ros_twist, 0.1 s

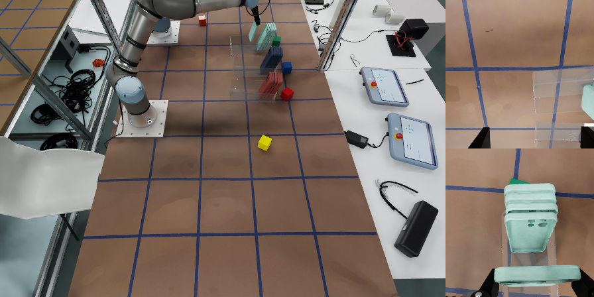R 630 199 189, 32 3 -95, 10 -100 0, 74. L 455 293 266, 0 -35 -94, 100 1 0, 88. Camera 431 -1136 1006, -1 50 -87, 100 -1 -1

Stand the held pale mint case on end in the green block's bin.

right_twist: {linear: {x: 0.058, y: 0.003, z: -0.098}, angular: {x: 0.00, y: 0.00, z: 0.00}}
right_gripper: {position: 0.050}
left_twist: {linear: {x: 0.000, y: 0.000, z: 0.000}, angular: {x: 0.00, y: 0.00, z: 0.00}}
left_gripper: {position: 0.088}
